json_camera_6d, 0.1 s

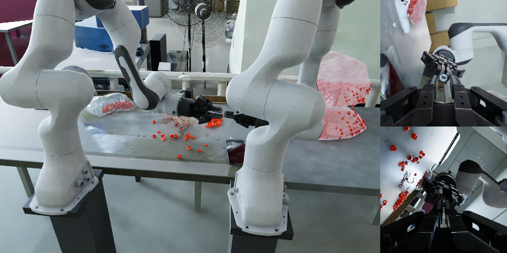R 153 -45 1114, -93 -19 32, -21 -44 -87, 4. L 107 -53 1126, 93 19 -32, -6 -77 -63, 21. Camera 666, 0 -87 -50
{"right": {"position": [0.153, -0.045, 1.114], "rotation": [-0.311, 0.875, -0.372, -0.207, -0.444, -0.872], "gripper": 0.004}, "left": {"position": [0.107, -0.053, 1.126], "rotation": [0.366, -0.608, 0.704, -0.065, -0.771, -0.633], "gripper": 0.021}}

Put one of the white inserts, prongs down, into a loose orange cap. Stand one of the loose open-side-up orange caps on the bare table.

{"right": {"position": [0.152, -0.045, 1.113], "rotation": [-0.308, 0.876, -0.370, -0.209, -0.442, -0.873], "gripper": 0.000}, "left": {"position": [0.107, -0.053, 1.126], "rotation": [0.367, -0.609, 0.703, -0.065, -0.771, -0.634], "gripper": 0.021}}
